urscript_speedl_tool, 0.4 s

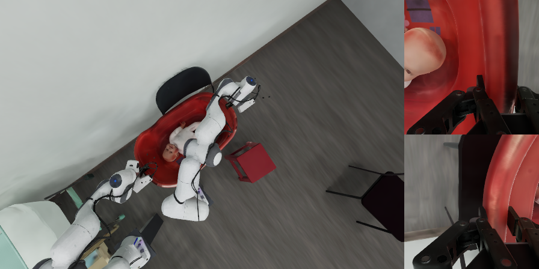R 204 1295 363, -22 96 -17, -77 -27 -58, 30. L -390 1276 -97, 16 98 10, -75 19 -63, 31. Camera 1944, 0 99 12, 100 0 0

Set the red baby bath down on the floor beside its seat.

speedl(in_tool([0.000, 0.001, -0.004, 0.00, 0.00, 0.00]), a=5) # right
rq_move(254) # right
speedl(in_tool([-0.002, 0.000, 0.000, 0.01, 0.00, 0.00]), a=5) # left
rq_move(255) # left
